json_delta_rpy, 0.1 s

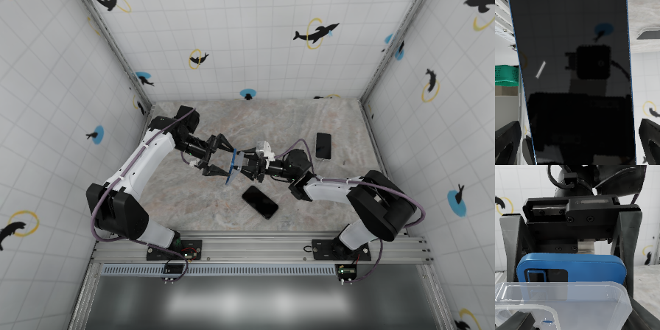R 242 56 245, 17 98 11, 99 -17 -1, 51. L 239 85 242, -15 -83 -53, 98 -19 3, 87. Camera -120 2 852, 49 3 -87, 0 -100 -4

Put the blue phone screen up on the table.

{"right": {"grip": 0.12}, "left": {"position": {"x": 0.9, "y": 0.5, "z": -0.3}, "rotation": {"roll": 0.1, "pitch": 0.3, "yaw": 0.3}, "grip": 0.94}}
